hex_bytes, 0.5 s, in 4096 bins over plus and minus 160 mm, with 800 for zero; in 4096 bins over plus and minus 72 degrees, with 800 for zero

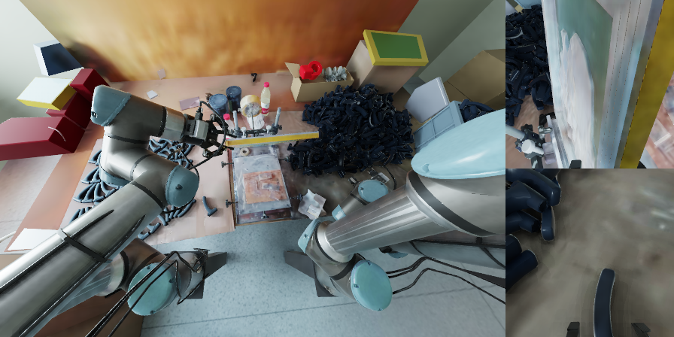R 549 700 250, 49 81 31, 53 0 -85, 41. L -74 401 315, 67 69 26, -22 52 -82, 36. Camera 741, 0 89 46, 100 0 0

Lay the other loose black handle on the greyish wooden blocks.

8377FA8EF8067FB7F9FB180080080080080080097A
